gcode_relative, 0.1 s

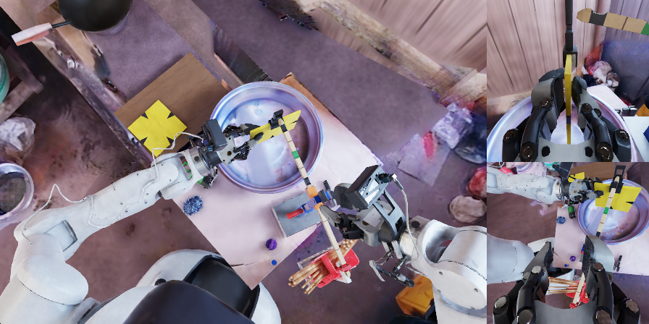R 399 -93 452, 4 83 -56, 94 -22 -27, 39. L 506 116 251, 82 -55 17, -56 -83 -1, 6. Camera 236 -1 1176, 19 12 -97, 51 -86 0

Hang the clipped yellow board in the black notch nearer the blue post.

T1 G91 G1 X0.0 Y0.0 Z0.0 A0.0 B0.0 C0.0 S39.7
T2 G91 G1 X-2.6 Y-3.5 Z-0.6 A0.0 B0.0 C0.0 S0.0
